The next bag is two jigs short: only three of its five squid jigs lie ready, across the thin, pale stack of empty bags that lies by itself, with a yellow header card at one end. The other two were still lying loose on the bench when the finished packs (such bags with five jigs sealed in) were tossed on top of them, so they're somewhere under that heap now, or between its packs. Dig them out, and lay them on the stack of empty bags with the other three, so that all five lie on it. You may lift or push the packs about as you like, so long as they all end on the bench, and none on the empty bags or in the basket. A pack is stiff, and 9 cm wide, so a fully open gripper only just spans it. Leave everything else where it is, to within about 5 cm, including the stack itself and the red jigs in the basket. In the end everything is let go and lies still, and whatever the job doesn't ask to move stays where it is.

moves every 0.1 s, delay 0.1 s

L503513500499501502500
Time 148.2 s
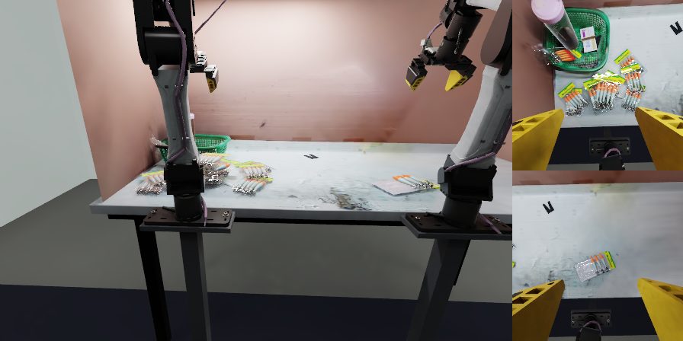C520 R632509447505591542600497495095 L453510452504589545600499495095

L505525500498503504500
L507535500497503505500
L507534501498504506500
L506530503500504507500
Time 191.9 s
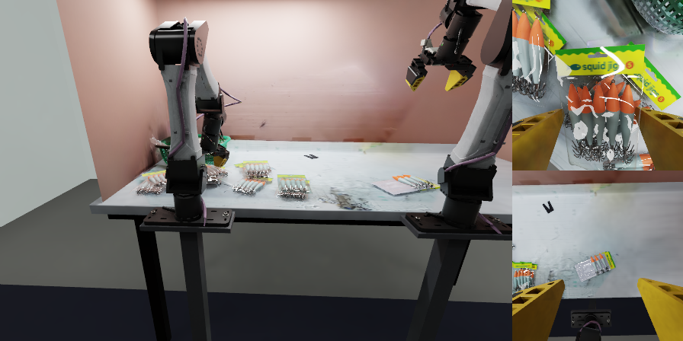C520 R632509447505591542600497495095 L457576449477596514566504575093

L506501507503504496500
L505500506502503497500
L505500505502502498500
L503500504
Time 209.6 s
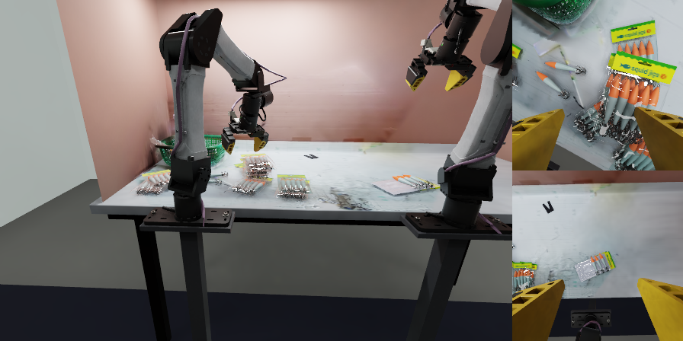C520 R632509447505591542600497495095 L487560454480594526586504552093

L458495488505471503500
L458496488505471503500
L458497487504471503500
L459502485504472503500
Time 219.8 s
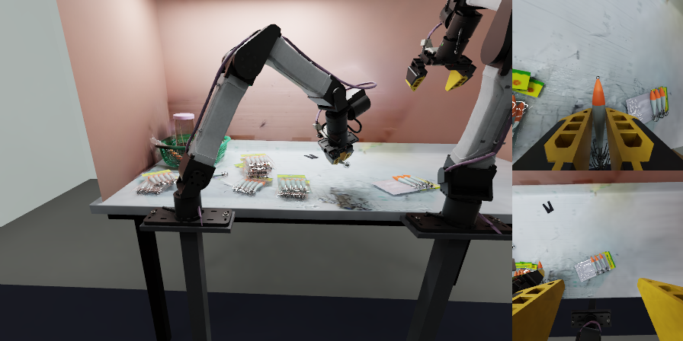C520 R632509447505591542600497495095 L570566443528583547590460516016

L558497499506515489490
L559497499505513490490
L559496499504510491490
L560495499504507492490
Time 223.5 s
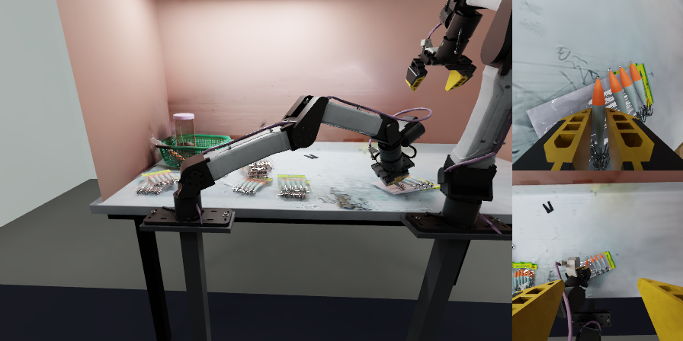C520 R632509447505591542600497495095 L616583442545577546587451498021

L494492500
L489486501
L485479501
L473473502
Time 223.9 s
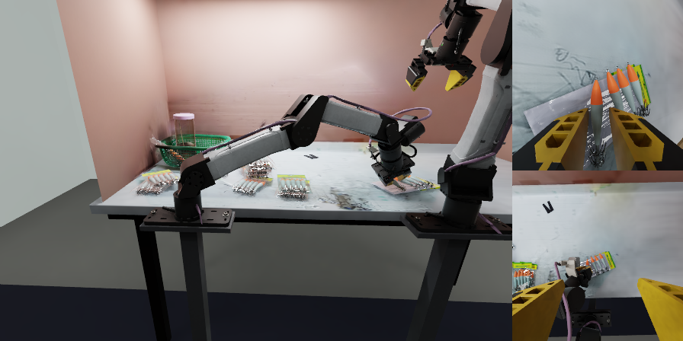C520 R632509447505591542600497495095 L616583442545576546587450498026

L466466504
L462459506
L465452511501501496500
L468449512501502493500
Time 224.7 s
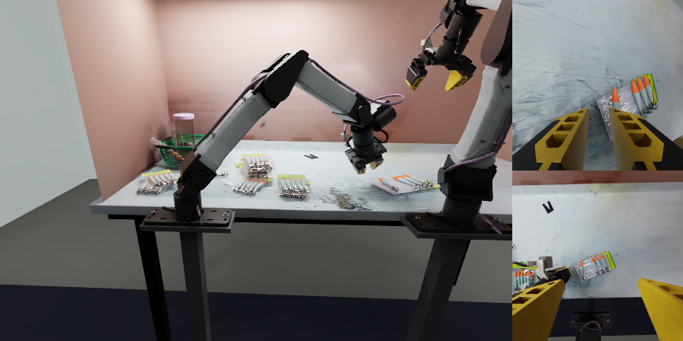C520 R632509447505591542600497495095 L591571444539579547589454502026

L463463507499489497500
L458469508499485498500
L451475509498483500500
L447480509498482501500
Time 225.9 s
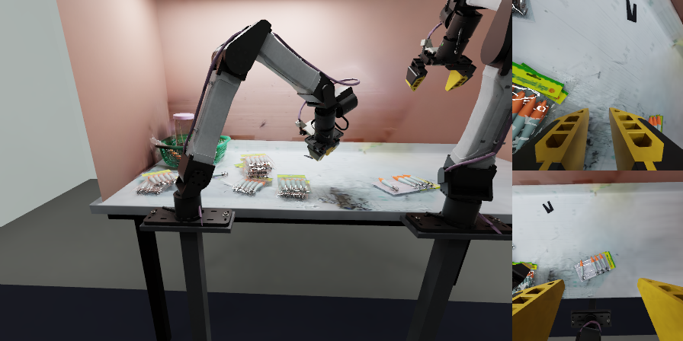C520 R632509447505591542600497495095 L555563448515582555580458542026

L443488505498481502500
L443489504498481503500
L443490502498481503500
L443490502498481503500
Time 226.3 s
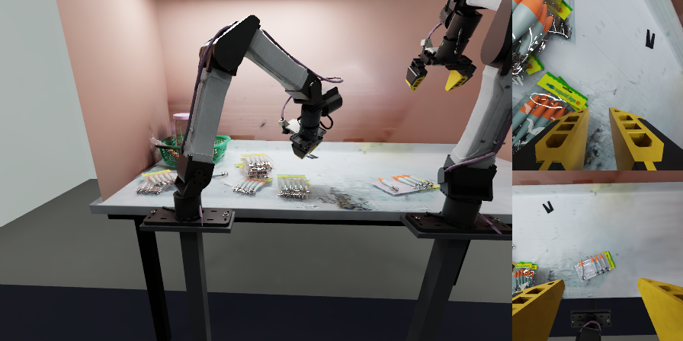C520 R632509447505591542600497495095 L541563450504584555572460557026

L443490502498481504500
L443490501498482504500
L443491501497482504500
L442492499497482504500
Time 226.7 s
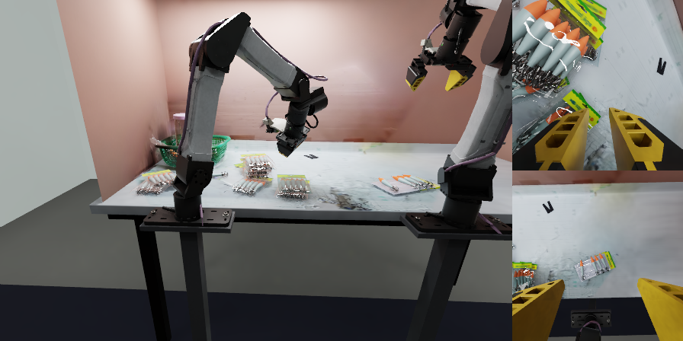C520 R632509447505591542600497495095 L528562453492584553560462570026

L442492499497482504500
L442493497497482504500
L443492497497482504500
L443492496496482504500
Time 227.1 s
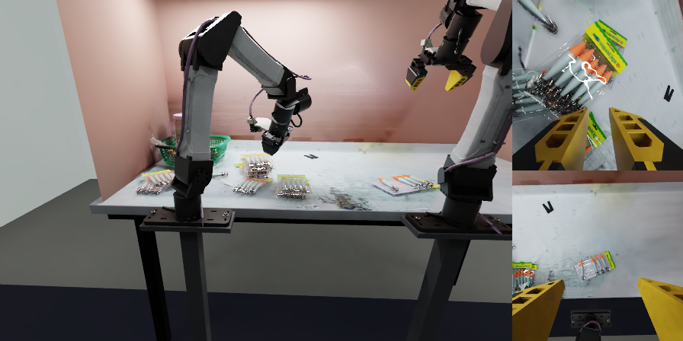C520 R632509447505591542600497495095 L512561455480585548545464582026

L444492496496483504500
L444493495496483505500
L444494494496483505500
L445493493496483505500
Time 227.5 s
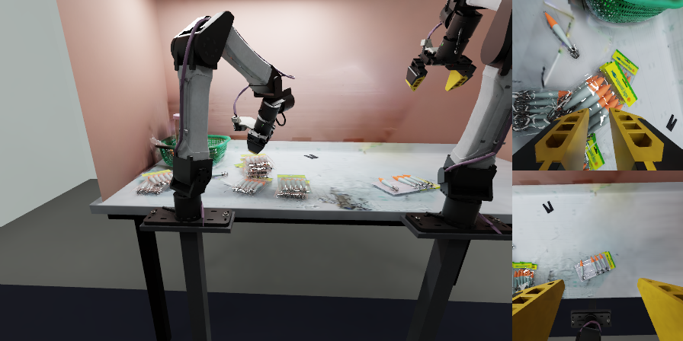C520 R632509447505591542600497495095 L500561457472586543532467589026

L445493492496483504500
L446493492496483504500
L446495491495484504500
L448500491495484505500
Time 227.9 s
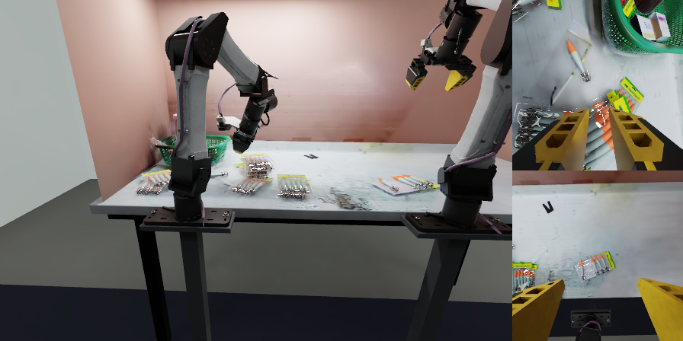C520 R632509447505591542600497495095 L484561460462586534513469594026

L449504490495484505500
L456511489494485505500
L464516489494487504500
L472519490494489504500
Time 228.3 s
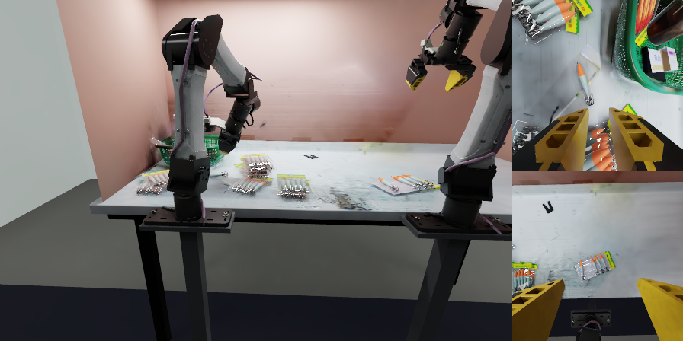C520 R632509447505591542600497495095 L473563460456586526500471596026

L481513490495492503500
L484510491497494502500
L485508491497495502500
L485509490497495502500
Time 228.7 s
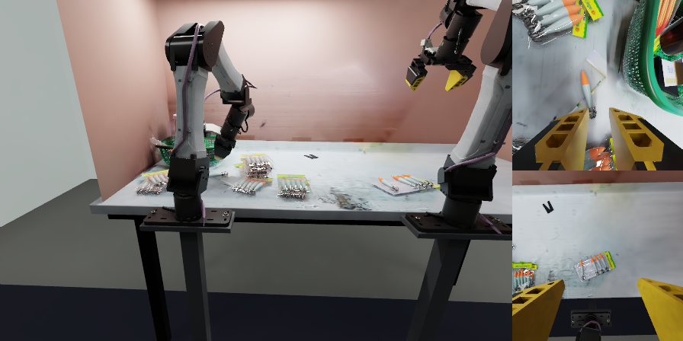C520 R632509447505591542600497495095 L468568460453586521492473596026

L485509491496495503500
L487509490496496503500
L487508490496496503500
L487507490496496502500
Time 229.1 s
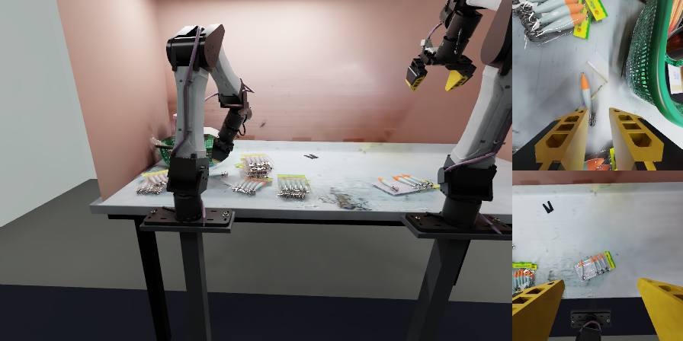C520 R632509447505591542600497495095 L467571461452586519490473596026

L487506490496496502500
L489504489496497502500
L491503488496498502500
L492501488496498502500
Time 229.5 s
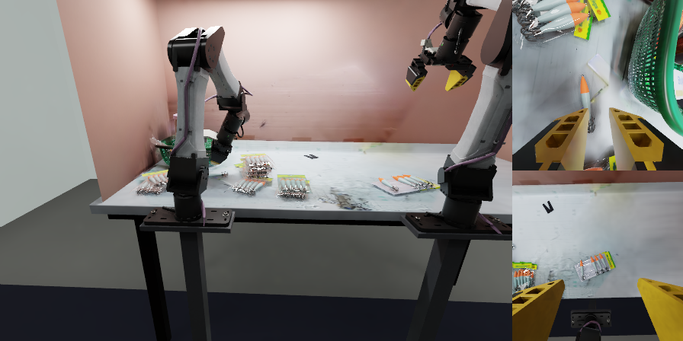C520 R632509447505591542600497495095 L465572461452586518487473595026

L492501488496498502500
L492500488496498502500
L492500488496499502500
L493500489496499502500
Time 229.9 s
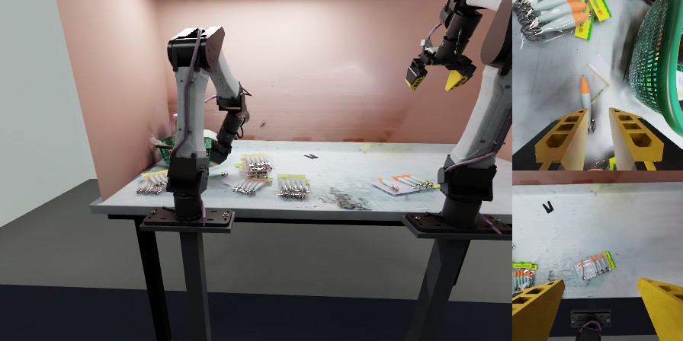C520 R632509447505591542600497495095 L464573460451586517486473595026

L495499491497500502500
L498497494
L499497497
L500497499
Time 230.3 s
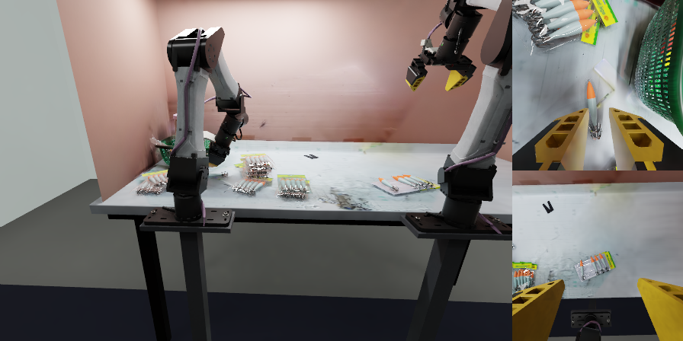C520 R632509447505591542600497495095 L463573458450585514486476596026

L501497500
L501497501
L501497501
L501498501
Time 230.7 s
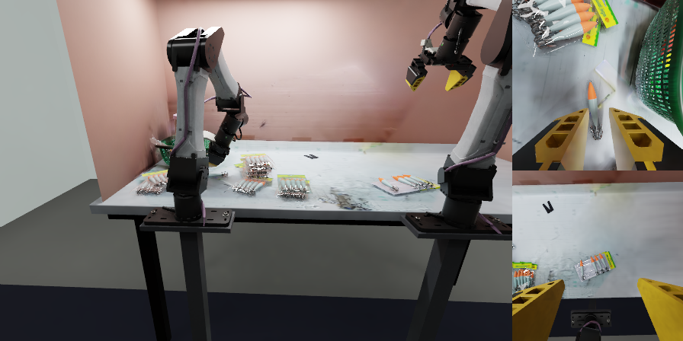C520 R632509447505591542600497495095 L463573458450585514486476596026

hold
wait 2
L500509500
L500517500
L501517501
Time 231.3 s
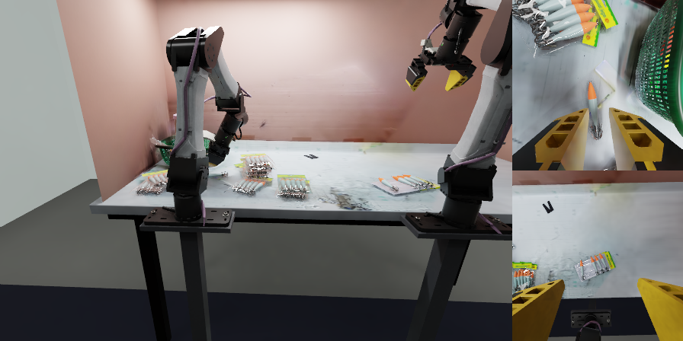C520 R632509447505591542600497495095 L463573457449585514486476596026

L502519504
L502520506
L501523504
L501521503
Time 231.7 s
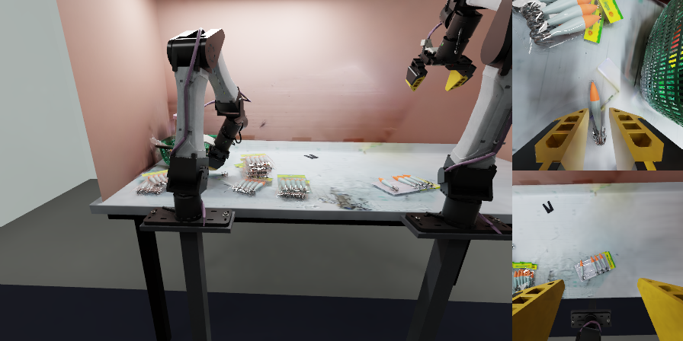C520 R632509447505591542600497495095 L463577457450585515486475596026

L502518504
L502517504
L501518504
L501518503
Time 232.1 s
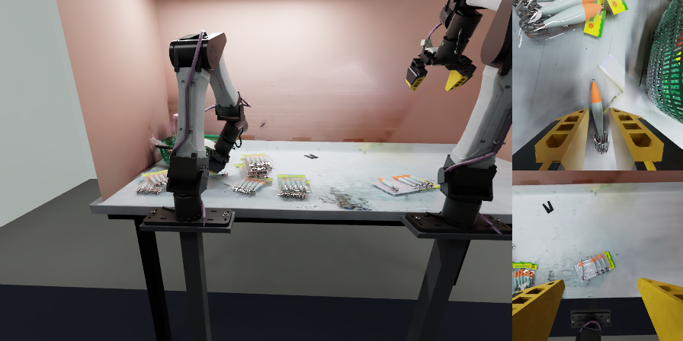C520 R632509447505591542600497495095 L463580457450585515486475596026

L501517503
L501514503
L501511502
L501510502
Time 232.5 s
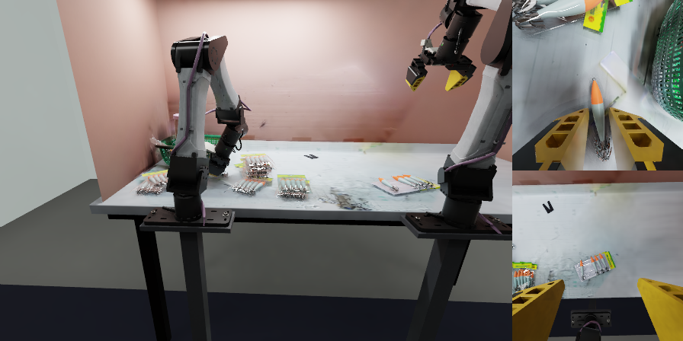C520 R632509447505591542600497495095 L463583457450585515486475596026

L500509501
L500509501
L500509501
L500508501
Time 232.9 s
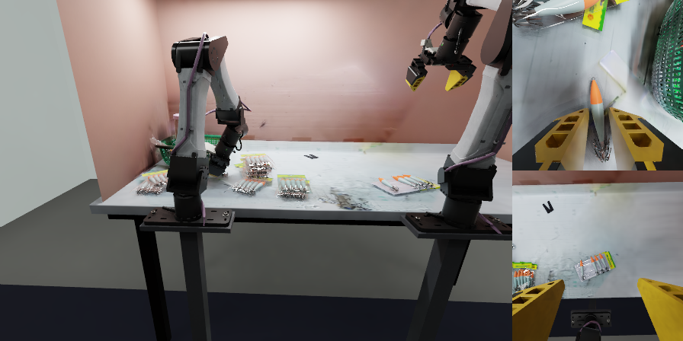C520 R632509447505591542600497495095 L463583458450585515486475596026

L501504501
L501502501
L501502500
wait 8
L500502500499499499474
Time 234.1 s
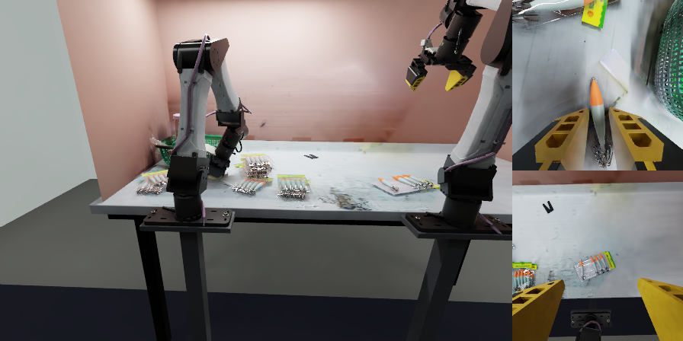C520 R632509447505591542600497495095 L463584458449585515486475596026

L501502500499499499474
L501500499499500499484
L502500500499500499484
L502500500499500499484
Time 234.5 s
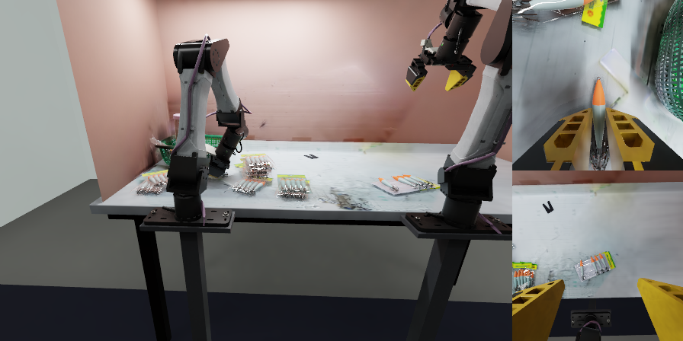C520 R632509447505591542600497495095 L463585458449585515486475596017

L502486498
L502472496
L502459495
L501446496
L503439496502505499490
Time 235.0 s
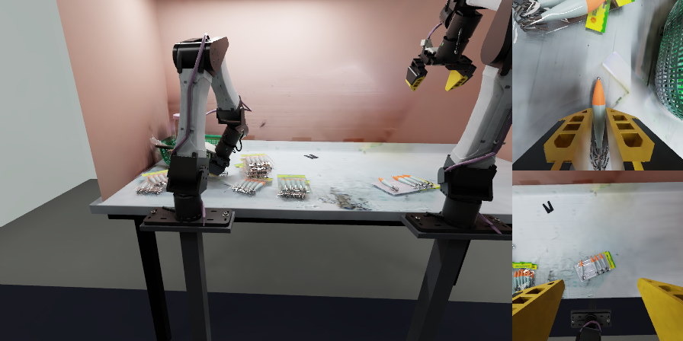C520 R632509447505591542600497495095 L463581457449585512486478597017

L504439493500511500490
L513446488498516502490
L523453488496520502490
L533464488496521503490
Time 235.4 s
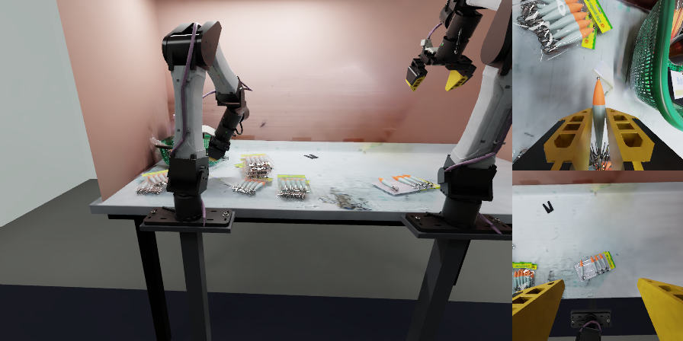C520 R632509447505591542600497495095 L465567456451585518494476597017

L537472489496521503490
L539479489497520503490
L539481491498520503490
L539483493499519502490
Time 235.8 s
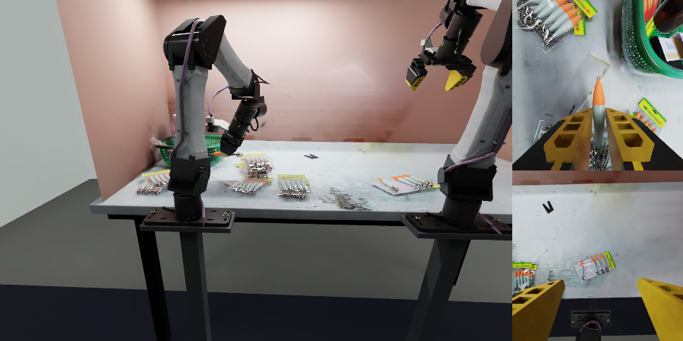C520 R632509447505591542600497495095 L478563453454585524515481597017

L538484494498519503490
L538486494498519503490
L539488493497519504490
L539488493498520504490
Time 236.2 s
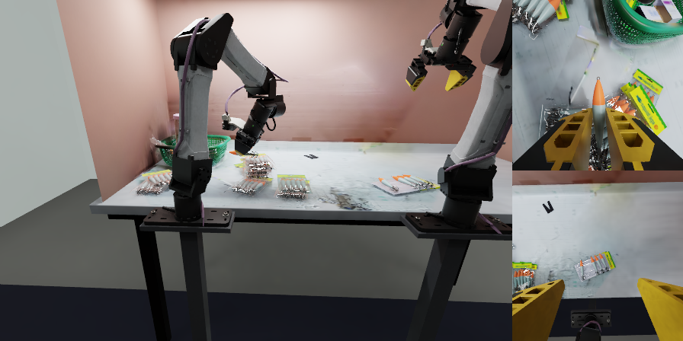C520 R632509447505591542600497495095 L491562451458585531534483592017

L539488494498520503490
L539487494498520503490
L539487494498519503490
L541487494497520503490
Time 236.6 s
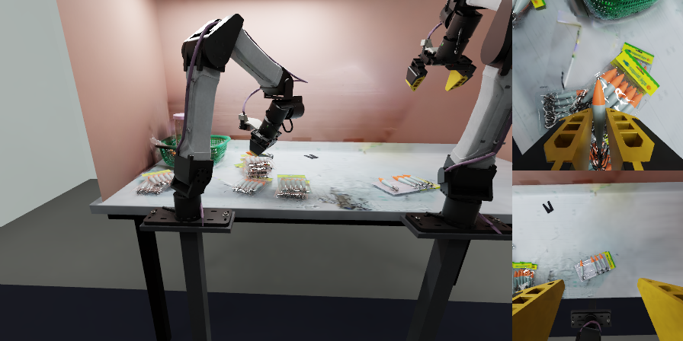C520 R632509447505591542600497495095 L504562450463585537552486584017

L540488493497520503490
L540488493497520503490
L540489492497520503490
L541489492497521503490
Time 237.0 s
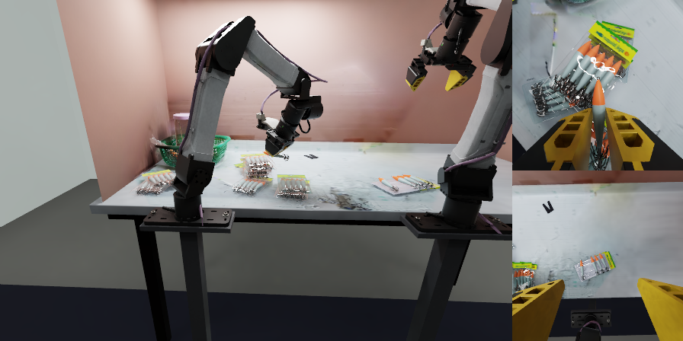C520 R632509447505591542600497495095 L519561448469585542569489572017

L541489491497521503490
L541489491497521503490
L541489492497521503490
R497514499498498500500 L541492492497521503490
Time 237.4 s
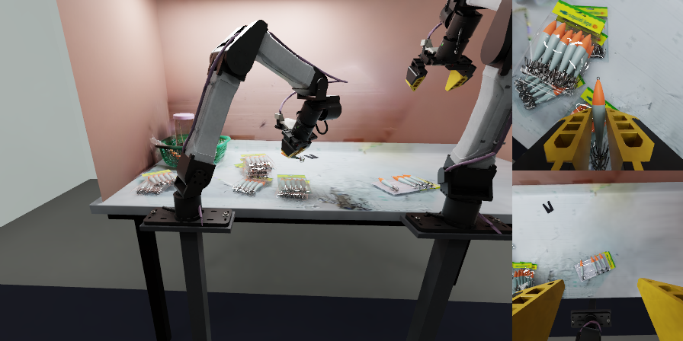C520 R632509447505591542600497495095 L531562447475586545580492559017

R494528497496496500500 L540495491496521503490
R493540496494494500500 L540500491496521504490
R491540497495492499500 L539503491497522503490
R491536499497491498500 L539506491497522503490
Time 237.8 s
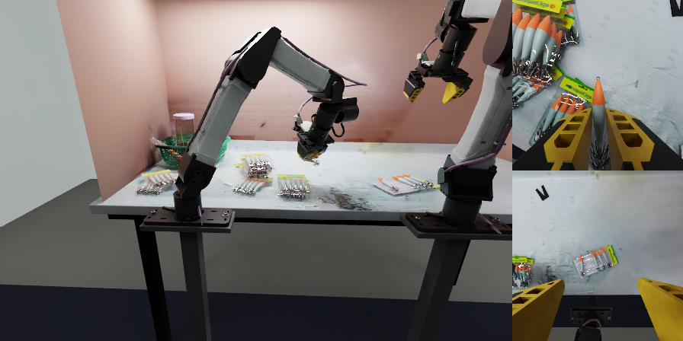C520 R631520444502594534600498497095 L543564446482587546590496543017

R491536500498490498500 L540506491497522502490
R491536501498490498500 L543506493499518500490
R492536501498490498500 L544507494499514498490
R492534501499491499500 L539509494500509498490
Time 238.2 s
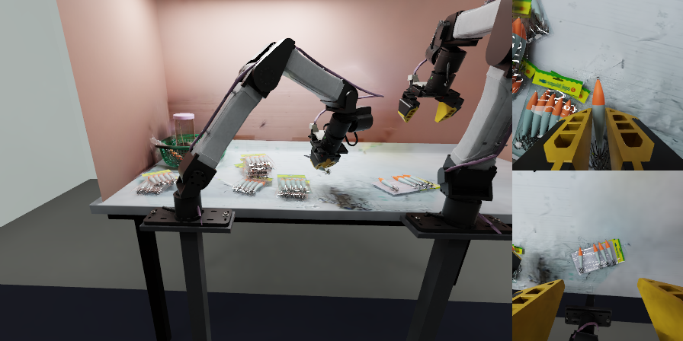C520 R628534442500596527600499505095 L554571443486588546597502526016

R493529501499492499500 L533509495501505498490
R494523502500493499500 L525506496501503498490
R495513504501494499500 L517498498501502497490
R495512503501495499500 L512496499501501497490
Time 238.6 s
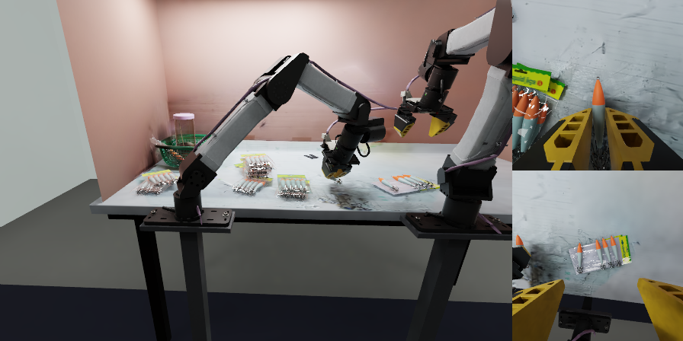C520 R626544441499597523599499511095 L562578442488588545598503520016

R496512501500496499500 L511496500502501496490
R495514499499496499500 L511498500502501496490
R496513499499496499500 L511500499501501497490
R497511500499496500500 L509500499
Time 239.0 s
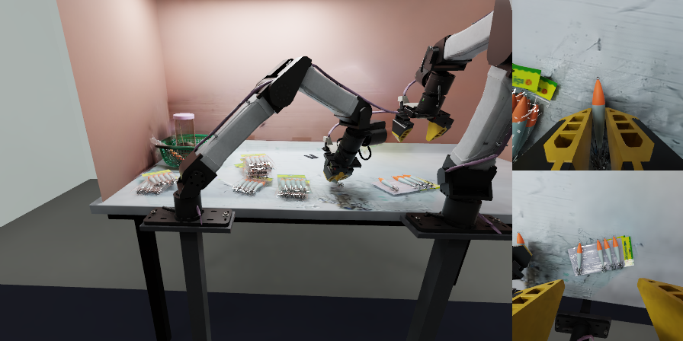C520 R625548441499597523599498514095 L564581442489588546598502520016

R497511499499496500500 L508500498
R497511499498496500500 L509498499501501497490
R496512498498497500500 L510496499502501496490
R496510499498497500500 L509495498502501496490
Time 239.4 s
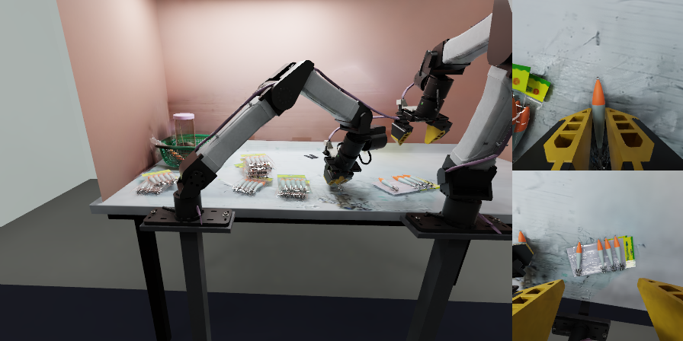C520 R625550441499597523599498516095 L564584442488588545598503520016

R497508499498497500500 L507495498
R498505499 L505495497
R498505499 L504495497
R498505499 L504495497
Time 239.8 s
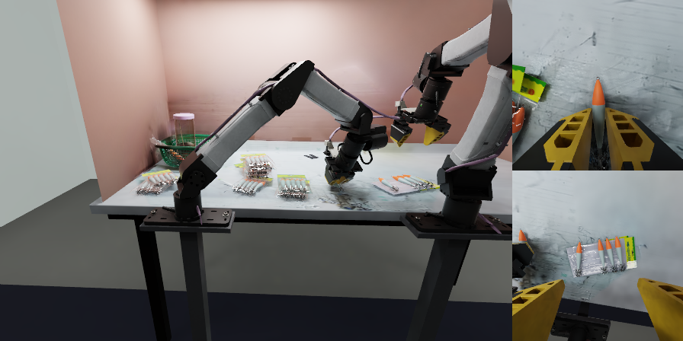C520 R625551441498597522599498517095 L565584442490588546598501520016

R498505499 L503495497
R498504498 L503495498
R498503498 L502495499
R499501499 L501495499
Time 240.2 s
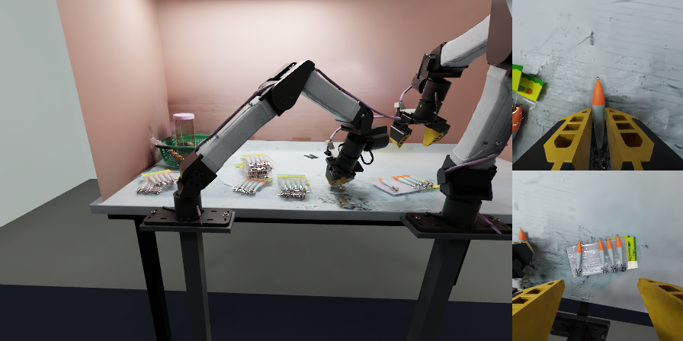C520 R625552441498598521598498518095 L566584442490588547598500520016

L501495499
L501495499
L501495500
L501495500
L501495500
L501496500
L501496500
L501496500
L501496500
L500496500
L500496500
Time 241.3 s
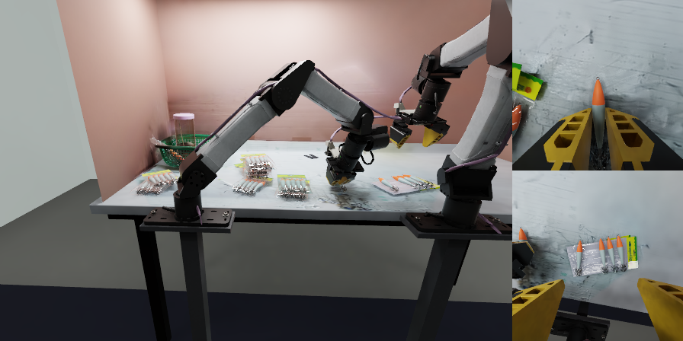C520 R624552441498598521598498519095 L566584442491588546598500519017

L500496501
L499497502
L499499501
L499499501
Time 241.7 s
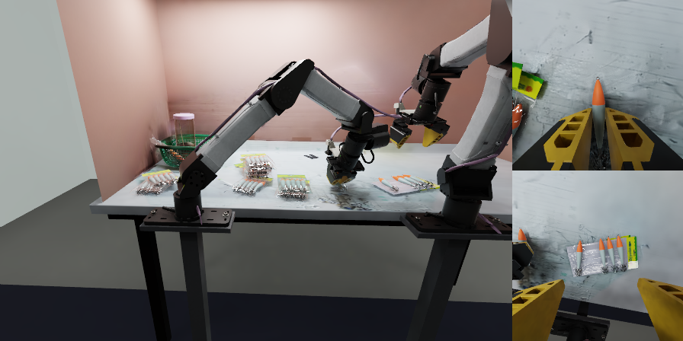C520 R624552441498598521598498519095 L566583441491588546598500519017

L499499501
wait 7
R500500500500501500460 L499499502500500501514
R500500500500500500460 L500499501500500501510
R500500500500500500461 L500496502500500501509
R500500500500500500481 L501492502
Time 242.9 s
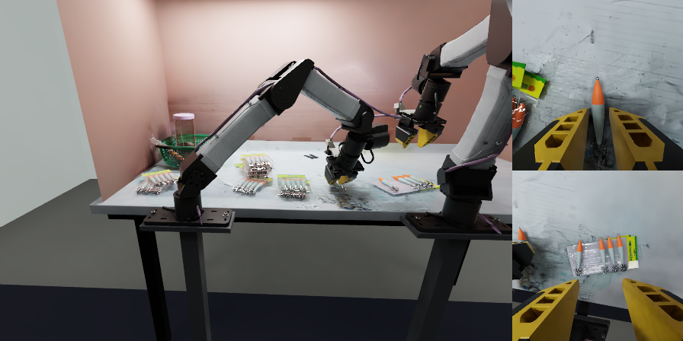C520 R624552441498598521598498519051 L566583441491588546598501519027

R500500500500500500490 L501487502
L500483502
L499472502
L499463502
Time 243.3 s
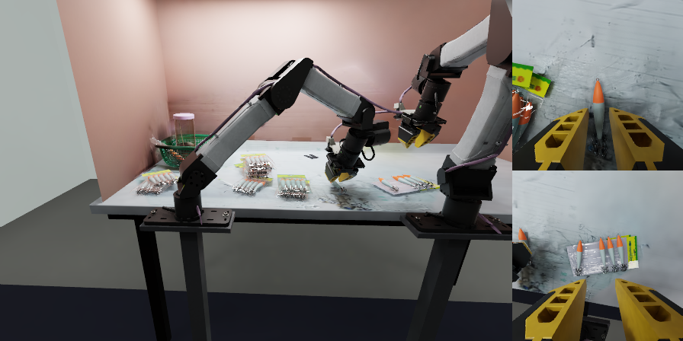C520 R624552441498598521598498519037 L566579441490588546598501519027

R487504501 L487462501
R475509501 L475467501
R466514501 L463477500
R466518500501504500500 L458487501
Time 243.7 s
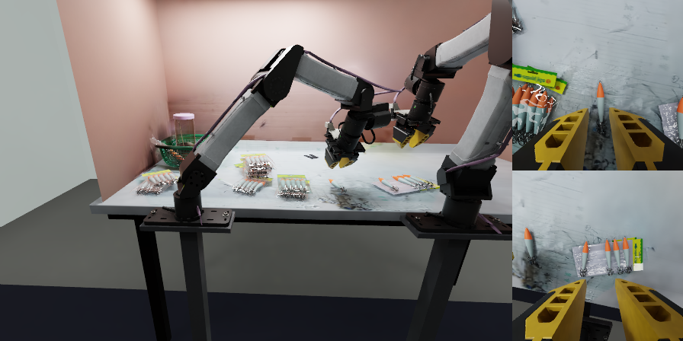C520 R617554441496598520597499523037 L562565440493588547598498519027

R468517502501506500500 L458494503
R469516504502506499500 L462495505
R469516506503506499500 L465494505
R469518505502506499500 L466492504
